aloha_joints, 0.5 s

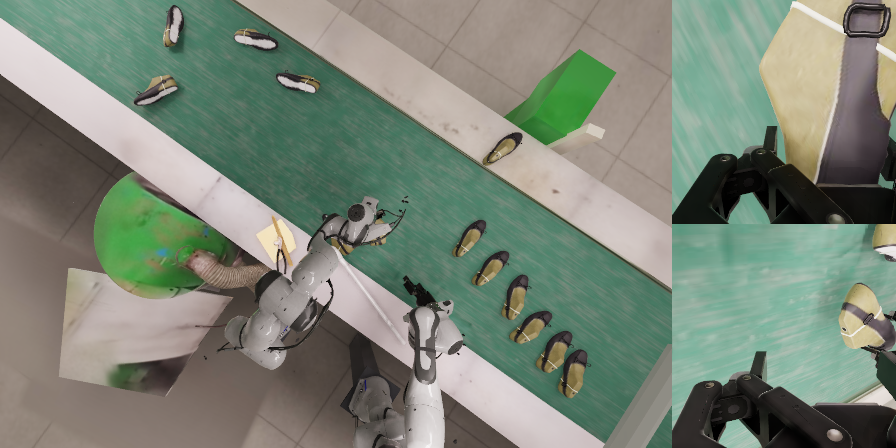R joints 45 4 -28 -137 73 154 -47, 542 -101 230, 33 52 -79, -10 85 52, 89. L joints 0 36 -9 -105 -18 152 -51, 687 182 108, 18 -25 -95, -83 48 -28, 73. Camera 496 260 1511, 5 4 -100, 57 -82 -1
[0.009, 0.630, -0.154, -1.836, -0.316, 2.647, -0.896, 0.83, 0.792, 0.072, -0.493, -2.390, 1.275, 2.683, -0.829, 1.00]

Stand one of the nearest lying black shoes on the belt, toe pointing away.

[0.140, 0.763, -0.325, -1.694, -0.360, 2.615, -0.584, 0.37, 0.744, 0.355, -0.455, -2.156, 1.523, 2.498, -0.980, 1.00]
